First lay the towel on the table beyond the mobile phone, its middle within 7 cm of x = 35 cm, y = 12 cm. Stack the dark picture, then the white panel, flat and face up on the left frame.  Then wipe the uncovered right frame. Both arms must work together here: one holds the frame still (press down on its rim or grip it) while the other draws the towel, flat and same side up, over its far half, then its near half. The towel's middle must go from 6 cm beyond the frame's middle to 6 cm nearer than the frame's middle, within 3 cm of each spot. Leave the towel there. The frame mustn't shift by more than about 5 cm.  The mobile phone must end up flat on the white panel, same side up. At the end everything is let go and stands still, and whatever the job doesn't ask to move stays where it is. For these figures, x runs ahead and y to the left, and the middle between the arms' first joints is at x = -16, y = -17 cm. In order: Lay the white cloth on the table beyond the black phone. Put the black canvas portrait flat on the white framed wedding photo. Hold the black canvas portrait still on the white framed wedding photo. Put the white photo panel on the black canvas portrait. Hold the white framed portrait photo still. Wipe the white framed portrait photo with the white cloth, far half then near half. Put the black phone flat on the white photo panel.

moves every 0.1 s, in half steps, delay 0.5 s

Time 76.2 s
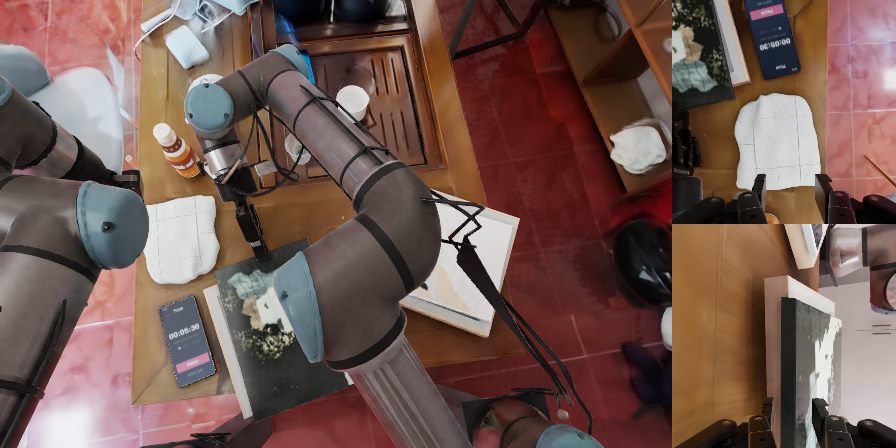C573 R464702294533542415511409459036 L413659304500600500401500486044

R499480510
R500492504
hold
hold
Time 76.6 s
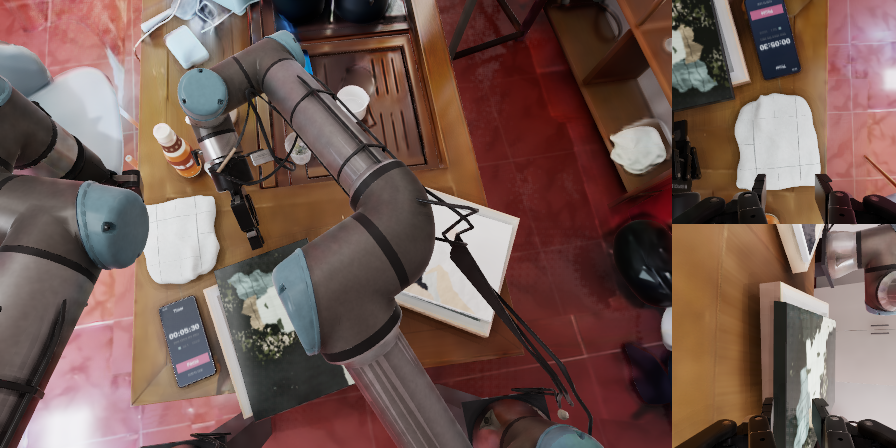C573 R462697298533542415511409459036 L413659304500600500401500486044

R502504500
R502504500
hold
hold
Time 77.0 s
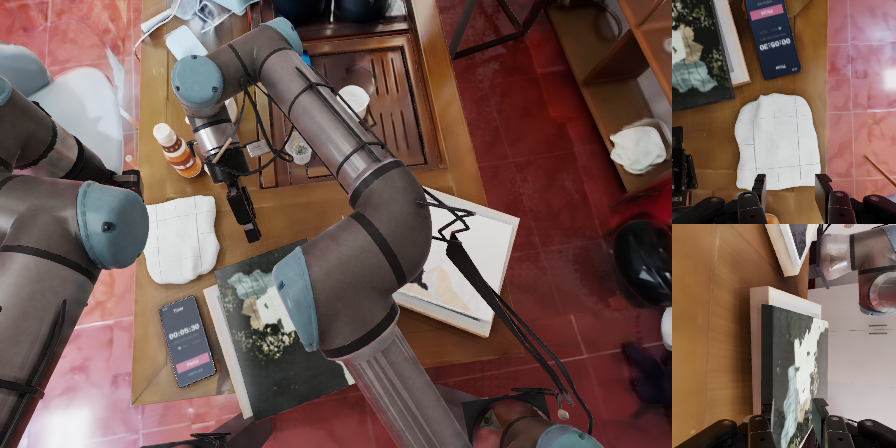C573 R461693300533542415511409459036 L413659304500600500401500486044

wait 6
R500498502
R503500506504502496500
R511500511511504493500
R518500520517508488500
R527500527524514481500
R537498532531518475500
R546500539538524470500
R556500543544530467500
